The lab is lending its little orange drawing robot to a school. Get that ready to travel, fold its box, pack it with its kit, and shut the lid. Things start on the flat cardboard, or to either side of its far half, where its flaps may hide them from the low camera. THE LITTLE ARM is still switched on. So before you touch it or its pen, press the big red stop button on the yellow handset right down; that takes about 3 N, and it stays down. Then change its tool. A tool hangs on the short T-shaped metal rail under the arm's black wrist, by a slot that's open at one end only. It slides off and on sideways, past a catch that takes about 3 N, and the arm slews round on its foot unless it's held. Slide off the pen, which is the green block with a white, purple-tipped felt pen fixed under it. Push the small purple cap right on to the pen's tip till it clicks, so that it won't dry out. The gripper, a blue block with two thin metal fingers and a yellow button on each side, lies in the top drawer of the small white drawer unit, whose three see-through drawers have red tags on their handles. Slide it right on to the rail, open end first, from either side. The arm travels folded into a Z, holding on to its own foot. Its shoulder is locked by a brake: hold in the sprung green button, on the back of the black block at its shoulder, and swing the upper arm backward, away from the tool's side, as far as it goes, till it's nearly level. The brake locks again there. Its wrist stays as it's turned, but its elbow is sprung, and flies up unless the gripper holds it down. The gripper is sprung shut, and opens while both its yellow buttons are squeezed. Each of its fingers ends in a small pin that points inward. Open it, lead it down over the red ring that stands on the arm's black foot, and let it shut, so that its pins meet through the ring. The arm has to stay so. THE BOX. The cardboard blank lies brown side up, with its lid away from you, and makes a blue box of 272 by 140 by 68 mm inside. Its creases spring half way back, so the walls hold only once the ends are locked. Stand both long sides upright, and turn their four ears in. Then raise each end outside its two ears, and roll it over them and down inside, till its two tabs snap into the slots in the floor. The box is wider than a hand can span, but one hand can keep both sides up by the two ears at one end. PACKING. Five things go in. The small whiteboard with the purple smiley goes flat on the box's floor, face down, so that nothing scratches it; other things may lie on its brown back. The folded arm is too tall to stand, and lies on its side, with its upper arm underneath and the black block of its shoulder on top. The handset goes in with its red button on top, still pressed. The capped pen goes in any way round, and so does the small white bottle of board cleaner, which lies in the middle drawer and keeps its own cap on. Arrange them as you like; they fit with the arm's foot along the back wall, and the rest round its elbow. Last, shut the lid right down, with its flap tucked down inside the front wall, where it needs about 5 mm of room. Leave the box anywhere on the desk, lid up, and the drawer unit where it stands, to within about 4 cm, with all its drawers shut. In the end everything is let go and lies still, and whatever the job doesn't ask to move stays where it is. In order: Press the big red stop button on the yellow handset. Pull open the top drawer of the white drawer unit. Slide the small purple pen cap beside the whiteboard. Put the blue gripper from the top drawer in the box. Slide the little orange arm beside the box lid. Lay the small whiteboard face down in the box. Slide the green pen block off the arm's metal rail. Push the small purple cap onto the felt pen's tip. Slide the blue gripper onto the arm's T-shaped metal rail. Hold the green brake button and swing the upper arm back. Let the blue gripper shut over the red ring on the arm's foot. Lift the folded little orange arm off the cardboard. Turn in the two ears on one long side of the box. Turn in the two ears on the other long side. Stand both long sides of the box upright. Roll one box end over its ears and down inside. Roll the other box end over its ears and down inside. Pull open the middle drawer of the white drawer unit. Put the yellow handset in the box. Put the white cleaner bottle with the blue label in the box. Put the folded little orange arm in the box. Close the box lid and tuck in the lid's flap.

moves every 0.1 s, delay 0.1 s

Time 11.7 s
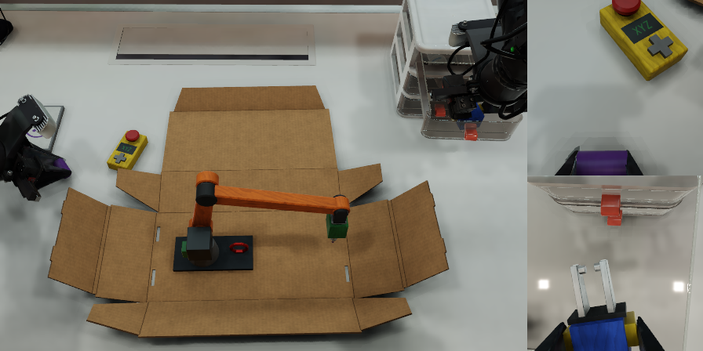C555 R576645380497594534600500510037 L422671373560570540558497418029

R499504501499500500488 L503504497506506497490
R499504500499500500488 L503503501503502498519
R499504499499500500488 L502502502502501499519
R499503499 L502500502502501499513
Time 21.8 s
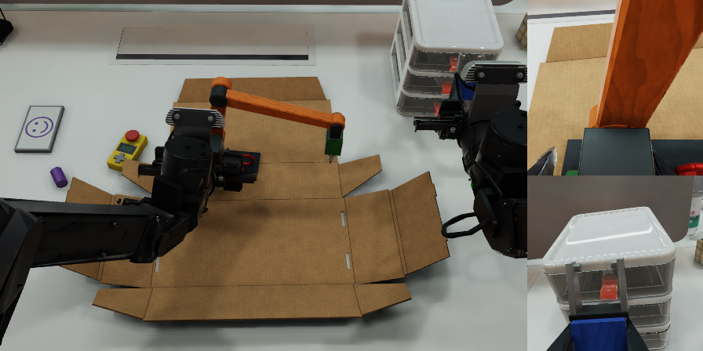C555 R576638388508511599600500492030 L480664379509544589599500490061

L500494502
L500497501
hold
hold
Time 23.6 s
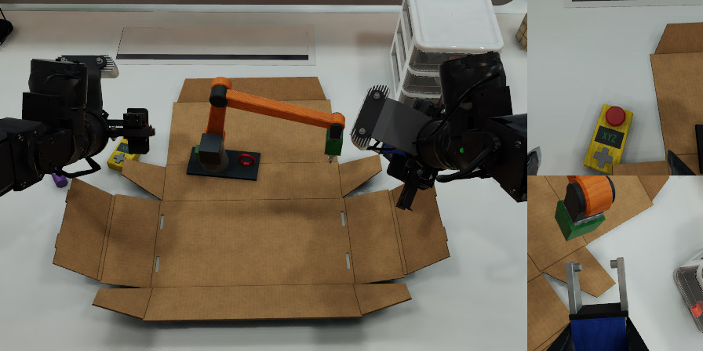C555 R544644362474579556536454581030 L442649379503571570600499497081

R467526460478460486490 L441520507474501501500
R467525459478459488490 L442520507474501501500
R467525459477458491490 L442524505474501500500
R466525458477458494490 L444527503474501500500
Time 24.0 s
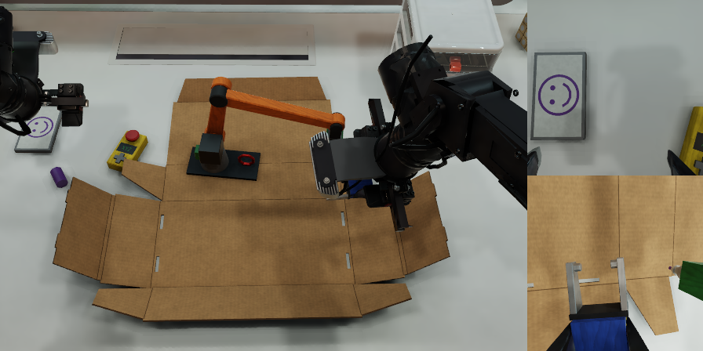C555 R531652351471593521484473595030 L417652386500588548600501499081

R469527458477460497490 L468522496482502499500
R472528460477462499490 L493516486489502498500
R484532471484476500490 L507505492495502498500
R495535480491490500490 L508502497498502498500
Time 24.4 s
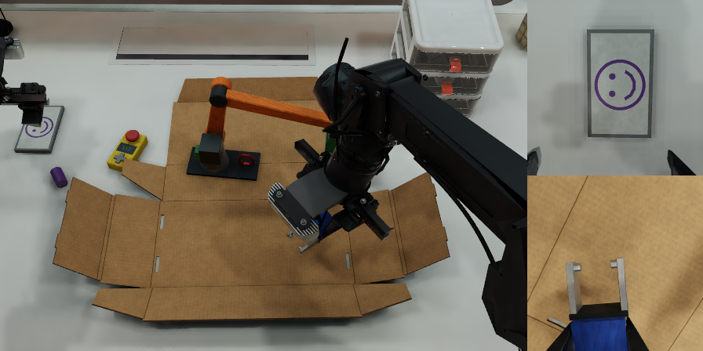C555 R519663339474596486440495580030 L404658387498595532600502500081

R500526489495498500490 L504504496498501498500
R500518494496500501490 L501506495497501498500
R501509494496500501533 L501501498
R501505493496500501533 L501501499
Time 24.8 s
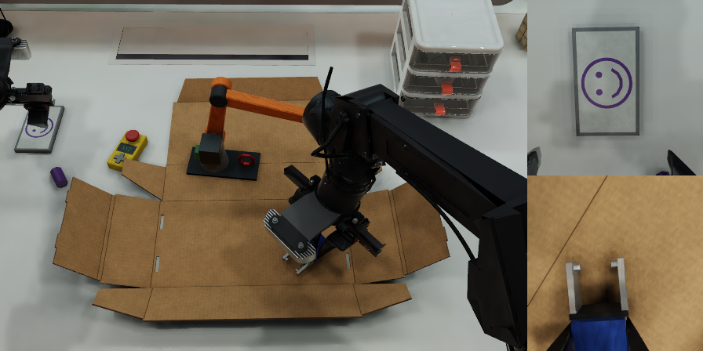C555 R518671337475595483436497577035 L406658386500595531600500498081

R501503492495500500522 L501504498
R501502492495500500505 L501503499
R501502492495500500500
R501502492495500500500
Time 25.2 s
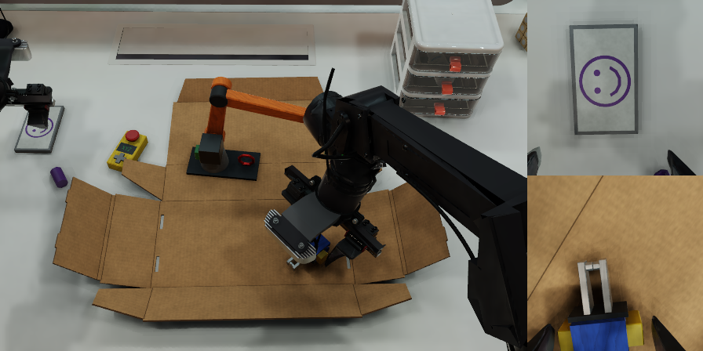C555 R518671337474595482436497577062 L406658386501595530600500498081

R501501494496500500500
R500500496
R500501498
hold
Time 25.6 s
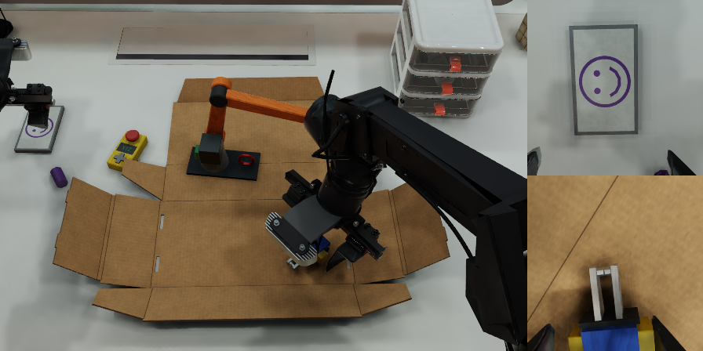C555 R518672336474594479436499577062 L406658386501595531600500498081

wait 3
R502489501500500500510 L500515504
R503477502500500500510 L500529509
R503470502500500500506 L500534511
R504469501 L500530511
